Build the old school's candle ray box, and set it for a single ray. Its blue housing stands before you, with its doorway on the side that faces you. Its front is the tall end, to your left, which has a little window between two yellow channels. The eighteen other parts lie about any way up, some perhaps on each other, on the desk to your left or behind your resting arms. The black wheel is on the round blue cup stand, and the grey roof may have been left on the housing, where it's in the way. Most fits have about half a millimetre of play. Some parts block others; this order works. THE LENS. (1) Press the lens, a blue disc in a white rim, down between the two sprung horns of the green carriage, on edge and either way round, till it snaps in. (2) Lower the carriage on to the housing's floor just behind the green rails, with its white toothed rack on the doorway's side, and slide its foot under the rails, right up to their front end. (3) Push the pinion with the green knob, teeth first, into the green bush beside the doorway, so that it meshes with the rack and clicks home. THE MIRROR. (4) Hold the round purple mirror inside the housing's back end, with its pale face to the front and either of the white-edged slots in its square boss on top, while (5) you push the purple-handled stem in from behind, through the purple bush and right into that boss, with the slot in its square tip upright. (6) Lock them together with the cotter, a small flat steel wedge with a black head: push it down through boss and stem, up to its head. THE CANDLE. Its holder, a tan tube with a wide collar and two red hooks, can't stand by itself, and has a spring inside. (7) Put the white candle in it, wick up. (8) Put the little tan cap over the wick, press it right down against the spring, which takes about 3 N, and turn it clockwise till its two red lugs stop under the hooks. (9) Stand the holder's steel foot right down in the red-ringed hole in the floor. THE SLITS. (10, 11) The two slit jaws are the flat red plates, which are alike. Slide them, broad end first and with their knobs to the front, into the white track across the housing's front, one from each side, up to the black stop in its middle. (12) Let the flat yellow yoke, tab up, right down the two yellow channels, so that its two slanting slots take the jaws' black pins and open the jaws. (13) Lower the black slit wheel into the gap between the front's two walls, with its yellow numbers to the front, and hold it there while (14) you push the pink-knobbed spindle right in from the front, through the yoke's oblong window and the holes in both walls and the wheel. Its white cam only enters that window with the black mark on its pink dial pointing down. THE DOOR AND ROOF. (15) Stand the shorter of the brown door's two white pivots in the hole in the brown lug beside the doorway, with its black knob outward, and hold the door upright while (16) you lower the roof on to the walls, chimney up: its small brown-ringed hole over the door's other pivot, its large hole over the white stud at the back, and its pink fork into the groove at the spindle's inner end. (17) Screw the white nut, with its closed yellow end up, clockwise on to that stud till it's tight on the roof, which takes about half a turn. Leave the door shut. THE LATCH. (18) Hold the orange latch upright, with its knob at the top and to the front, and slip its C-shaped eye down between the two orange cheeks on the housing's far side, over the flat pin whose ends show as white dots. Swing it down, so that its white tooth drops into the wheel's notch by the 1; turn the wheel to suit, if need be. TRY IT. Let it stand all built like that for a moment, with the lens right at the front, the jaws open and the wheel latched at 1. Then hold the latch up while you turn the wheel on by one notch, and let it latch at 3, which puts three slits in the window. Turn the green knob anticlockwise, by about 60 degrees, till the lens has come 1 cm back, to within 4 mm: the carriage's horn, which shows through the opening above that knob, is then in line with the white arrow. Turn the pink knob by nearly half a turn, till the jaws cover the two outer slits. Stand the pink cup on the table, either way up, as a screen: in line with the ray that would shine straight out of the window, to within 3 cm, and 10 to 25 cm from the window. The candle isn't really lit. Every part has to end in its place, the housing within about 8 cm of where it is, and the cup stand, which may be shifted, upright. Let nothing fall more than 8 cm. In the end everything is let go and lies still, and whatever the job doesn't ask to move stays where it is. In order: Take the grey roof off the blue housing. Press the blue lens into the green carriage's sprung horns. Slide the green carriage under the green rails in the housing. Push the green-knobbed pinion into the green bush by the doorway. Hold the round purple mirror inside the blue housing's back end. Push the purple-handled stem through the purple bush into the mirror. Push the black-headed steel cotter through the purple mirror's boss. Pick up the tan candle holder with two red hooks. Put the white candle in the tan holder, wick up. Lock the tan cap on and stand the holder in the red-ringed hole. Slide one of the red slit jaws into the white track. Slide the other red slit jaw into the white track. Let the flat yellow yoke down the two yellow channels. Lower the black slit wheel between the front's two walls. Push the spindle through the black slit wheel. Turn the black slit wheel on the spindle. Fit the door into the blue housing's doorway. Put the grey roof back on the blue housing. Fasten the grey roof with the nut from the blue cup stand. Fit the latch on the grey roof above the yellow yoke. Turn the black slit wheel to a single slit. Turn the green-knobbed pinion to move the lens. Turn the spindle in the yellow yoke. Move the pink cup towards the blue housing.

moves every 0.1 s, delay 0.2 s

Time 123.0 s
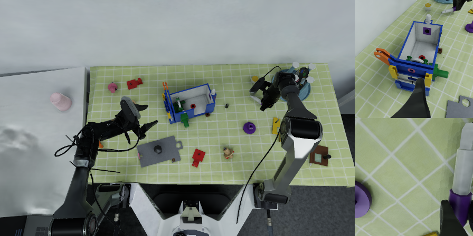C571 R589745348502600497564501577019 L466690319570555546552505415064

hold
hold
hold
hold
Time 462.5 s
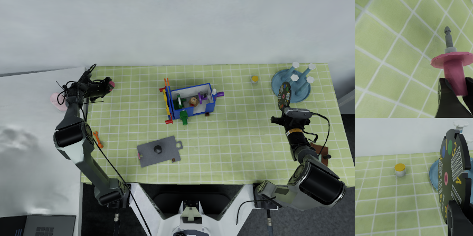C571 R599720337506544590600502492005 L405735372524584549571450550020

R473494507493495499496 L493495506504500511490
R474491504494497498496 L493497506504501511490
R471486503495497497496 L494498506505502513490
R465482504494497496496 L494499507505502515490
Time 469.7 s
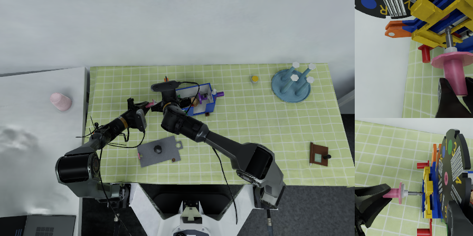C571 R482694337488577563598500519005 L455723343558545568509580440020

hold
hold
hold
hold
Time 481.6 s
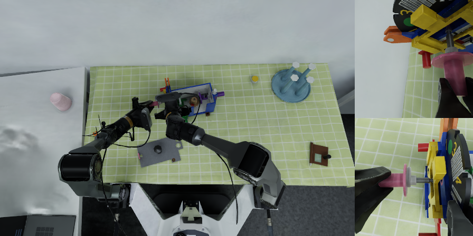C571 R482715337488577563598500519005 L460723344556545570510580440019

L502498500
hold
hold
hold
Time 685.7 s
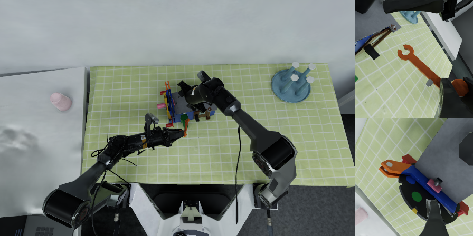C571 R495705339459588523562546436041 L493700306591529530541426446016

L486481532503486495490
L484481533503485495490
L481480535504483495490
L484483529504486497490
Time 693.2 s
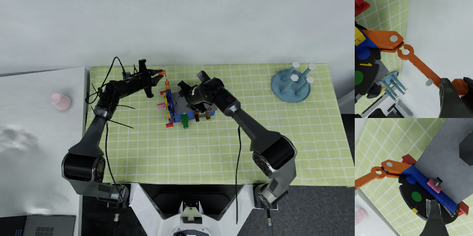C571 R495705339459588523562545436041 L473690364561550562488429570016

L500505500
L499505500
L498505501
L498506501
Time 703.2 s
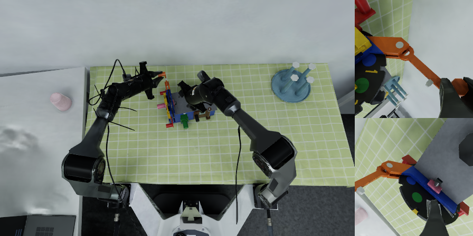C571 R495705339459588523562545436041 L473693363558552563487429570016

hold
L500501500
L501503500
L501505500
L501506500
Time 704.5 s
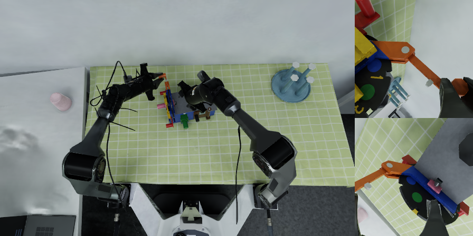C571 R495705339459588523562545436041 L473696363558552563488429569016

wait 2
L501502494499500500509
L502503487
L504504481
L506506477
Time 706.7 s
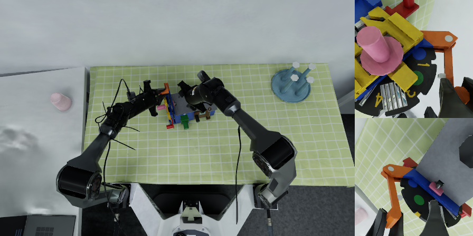C571 R495705339459588523562545436041 L475703349557553563487430570016

L502499499
L502499499
L501499499
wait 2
L501501498
L501502497
L501502498500500499514
L501501498500500500512
L500499499501500500505
L500498500
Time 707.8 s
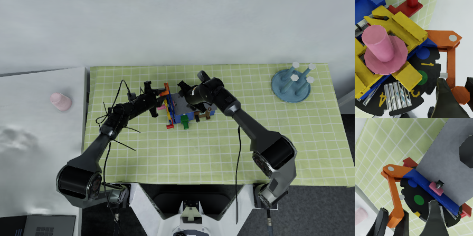C571 R495705339459588523562545436041 L475704349557553563487430571026

L500497501
L500497501
L497495498
L494493494
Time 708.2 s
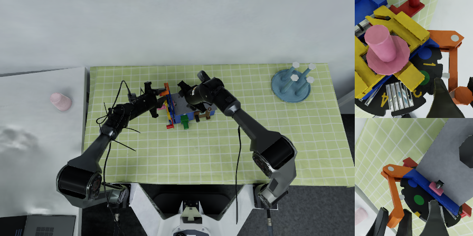C571 R495705339459588523562545436041 L476704348557553563487430571028

L492492492
L492494492
L493496493
L494496492
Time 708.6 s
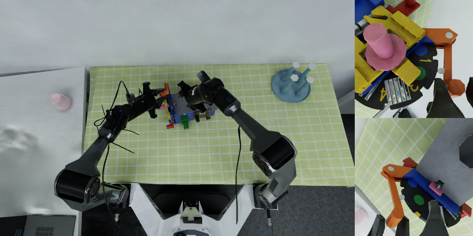C571 R495705339459588523562545436041 L474702347557552564487429569028

L495496492
L495496492
L496498493
L498499495
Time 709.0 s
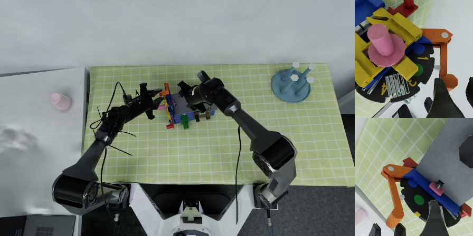C571 R495705339459588523562545436041 L472700345556552564487429569028

L499500496
L500501497
L500501497
L500501498
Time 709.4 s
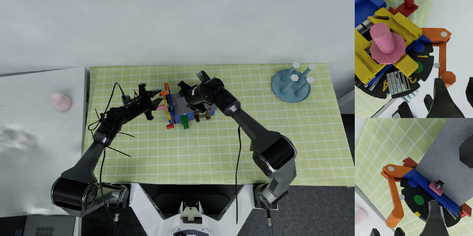C571 R495705339459588523562545436041 L471699345556552564487429569028

L500500498
hold
hold
hold
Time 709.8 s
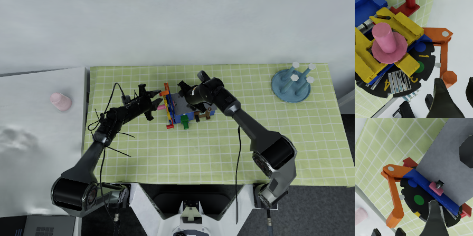C571 R495705339459588523562545436041 L471699344557552564487429569028

hold
hold
R497496497504497497500 L499492500498502496500
R494492495507493493500 L498484499496503493500
R491487493511490490500 L496478497493505490500
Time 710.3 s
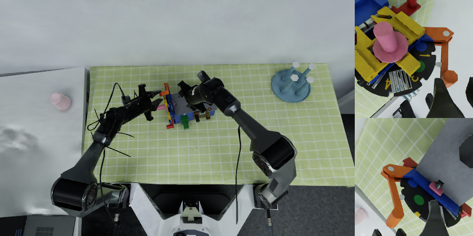C571 R495705339459588523562545436041 L471699344557552563487430570028

R491484492513488488500 L495477495492506488500
R493485492515488487495 L494489494491508487500
R494486493516488486495 L495501494490508487500
R495486494516488486495 L495514496490508486500
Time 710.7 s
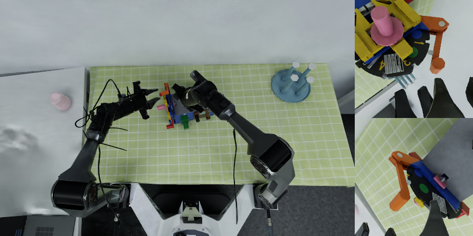C571 R491701337465589529573545449040 L469694342566550556483438576028

R496484495517488486495 L495521497492508485500
R497486496517488486495 L498516499495505489500
R498487497518487487495 L500509499498503494500
R499490498518487487495 L501502501500501497500
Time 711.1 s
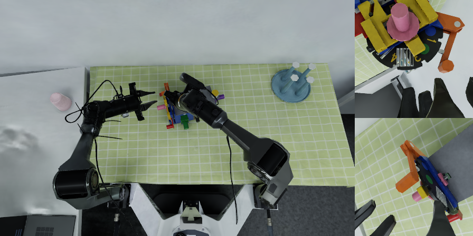C571 R489698335474588539586539467033 L466698341577546545481449584028

R500494498518487486495 L502500501
R499500499518488486495 L502501501
R499504500519489486495 L501502501
R498507500519489487495 L501502501
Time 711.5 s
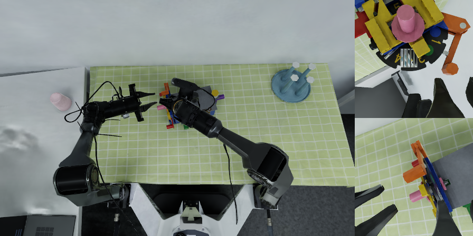C571 R488696334481584552594530486026 L466699340579544543481450585028

R497509500519490488495
R495510499518489490500
R493510498517489491500
R494508497513491494500
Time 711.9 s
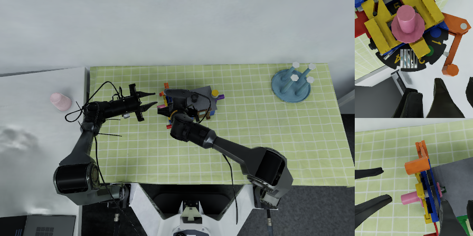C571 R487700333487575565599515503019 L467699341579543543480451585028

R494506496510492496500
R495505496508493497500
R496505496506494497500
R496505496505495497500
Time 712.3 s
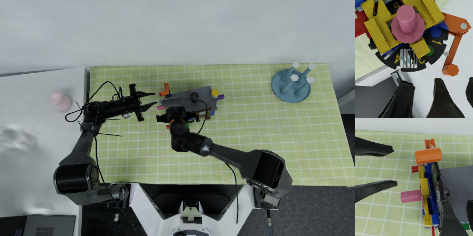C571 R485704332486567573599506514019 L467699341579543543480451585028

R496505496505495498500
R496506496505494498500
R497506497504495498500
R499503498503497498500
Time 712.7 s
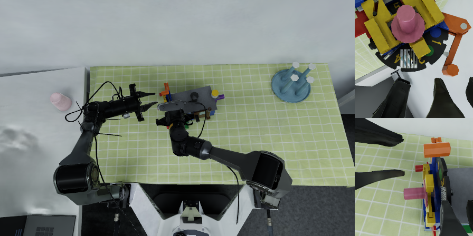C571 R483706331483564575598503520019 L467699341579543543480451585028

hold
hold
R500502499
R500502498
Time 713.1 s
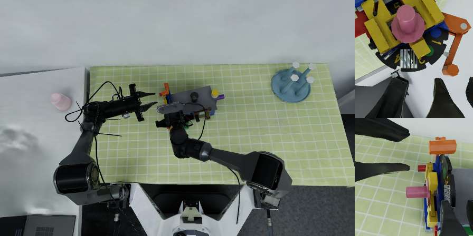C571 R483706331482562576597501522019 L467699341579543543480451585028

hold
hold
hold
hold
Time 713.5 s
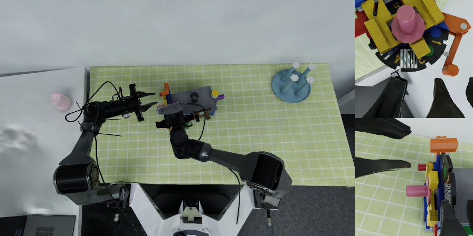C571 R483707330482562577597500523019 L467699341579543543480451585028

hold
R500503504
R499506507
R499508509
R500508509
R501506510
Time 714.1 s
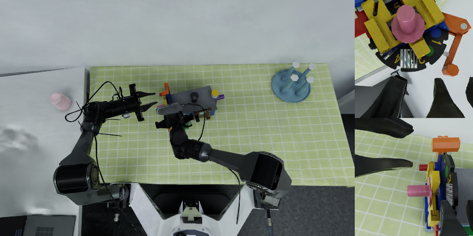C571 R482707330481561577597500524019 L467699341579543543480451585028

R500506510
R500505510
R500504509
R499502509
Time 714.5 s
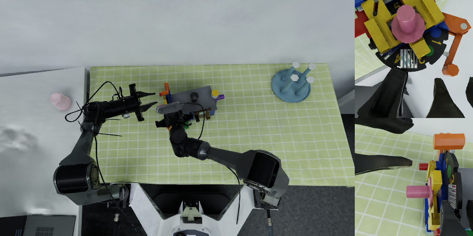C571 R482710332481562576597499524019 L467699341579543543480451585028

R499500508
R500498507
R500497506
R500496505
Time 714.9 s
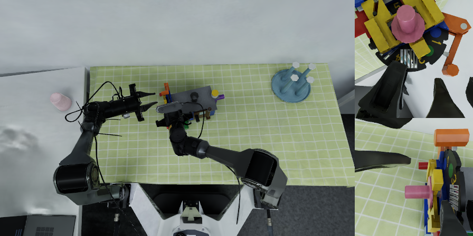C571 R482712333482562576597499524019 L467699341579543543480451585028

R500496505
R500496505
R500497504
R499498503
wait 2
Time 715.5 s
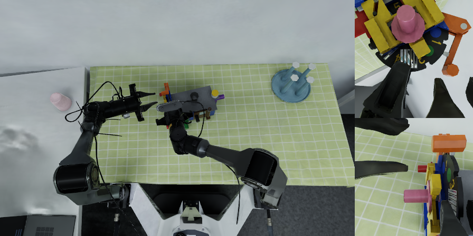C571 R482711335482562577597500523019 L467699341579543543480451585028

hold
hold
R500500500500500500495
R500500500500500500495
R500500500500501500495
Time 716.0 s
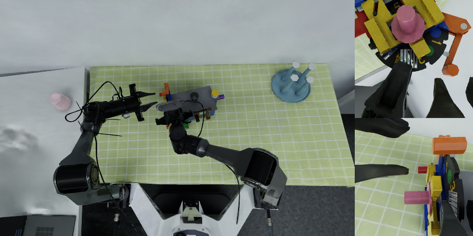C571 R482711335482561577597500523018 L467699341579543543480451585028

R500501499500500499495
R500500499500500500495
R500500499500500500495
R500500499500500500495
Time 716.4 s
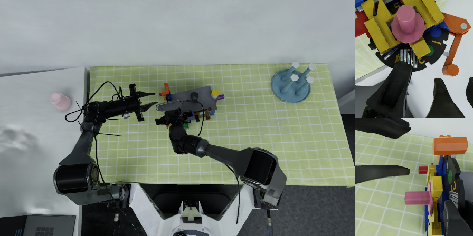C571 R481711335482561577597500523010 L467699341579543543480451585028

R500500499500500500495
R500500499500500500495
hold
hold
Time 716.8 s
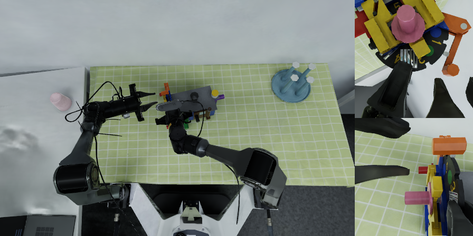C571 R481711335482561577597500523005 L467699341579543543480451585028

R500501499500500499509
hold
R501500500
hold
R501502498
R501504495
R501504495
R502506494
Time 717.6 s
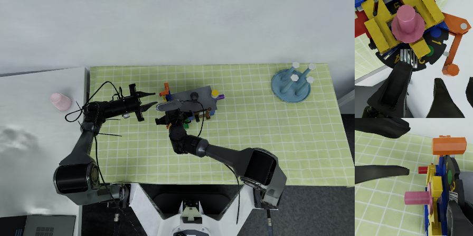C571 R481711335482561577597500523005 L467699341579543543480451585028

R502508492
R502510491
R503512490
R502510491
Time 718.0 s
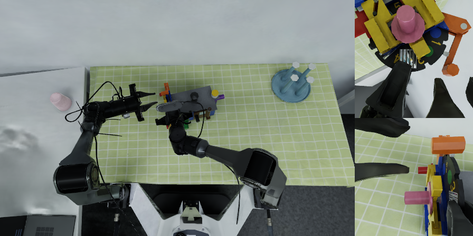C571 R481711335482560578597500523005 L467699341579543543480451585028

R502508493
R501506495
R501506495
R501506495
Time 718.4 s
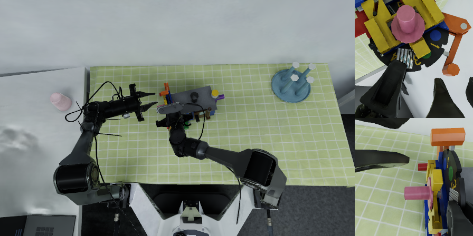C571 R482712333482560578597500523005 L467699341579543543480451585028

R501506495
R501506495
R501504497
R501502498
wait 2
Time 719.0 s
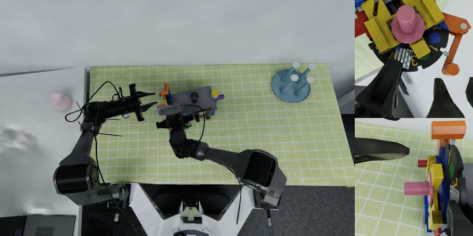C571 R482713332482561577597500523005 L467699341579543543480451585028

hold
hold
hold
R500501500
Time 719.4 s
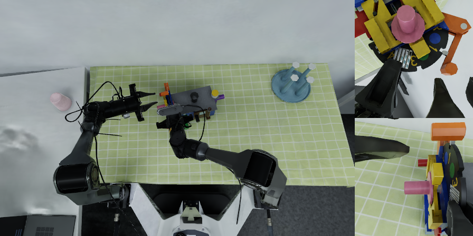C571 R482714332482561577597500523005 L467699341579543543480451585028

R500501499
R500501499500500500514
R500501499500500500508
R499498501
R498496503
R498496503
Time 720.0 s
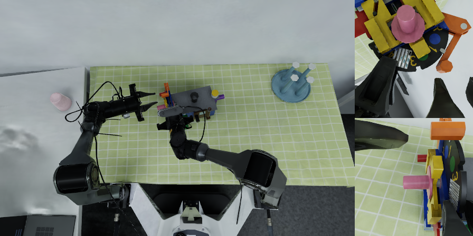C571 R483715331483562576597499523014 L467699341579543543480451585028

R499496503
R499496502
R500494499
R501492495
R503488490
R505484484
R506489487
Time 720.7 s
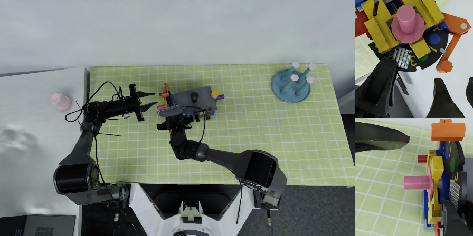C571 R482714330482562576597500523014 L467699341579543543480451585028

R507495492
R507501497
R507502498
R507502498
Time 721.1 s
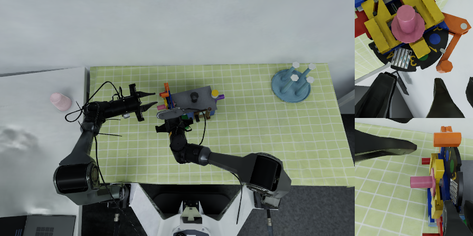C571 R482710327480561577597502524014 L467699341579543543480451585028

R506501498
R505501499
R503500499
hold
